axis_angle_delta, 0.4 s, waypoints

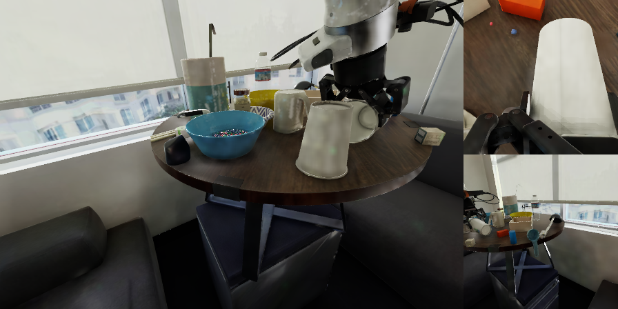R 369 45 54, 2 -51 -86, -100 -2 -1, 80. Camera 193 490 196, 75 -47 -47, -56 -82 -7

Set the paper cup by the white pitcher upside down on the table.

position: 0.3 -0.5 -0.7; rotation: -0.03 0.27 -0.96 2.2; gripper: 4.0
